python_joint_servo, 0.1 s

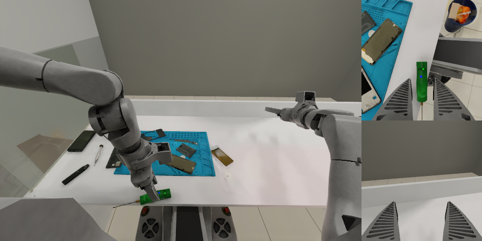R joints -79 -12 25 -118 5 -63 12, 402 -486 176, 89 -19 -43, -21 -98 0, 119. L joints -20 57 119 -142 -100 64 17, 42 121 67, 3 -14 -99, -97 -25 0, 54. Base. Camera -235 26 581, 81 0 -59, 0 -100 0
right.servo_j([-1.382, -0.218, 0.432, -2.066, 0.094, -1.093, 0.209])
right.gripper.move(0.119)
left.servo_j([-0.353, 1.000, 2.081, -2.472, -1.738, 1.113, 0.301])
left.gripper.move(0.054)
base.move(0.000, 0.000, 0.000)

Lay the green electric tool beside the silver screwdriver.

left.servo_j([-0.337, 1.009, 2.092, -2.472, -1.700, 1.107, 0.292])
left.gripper.move(0.056)
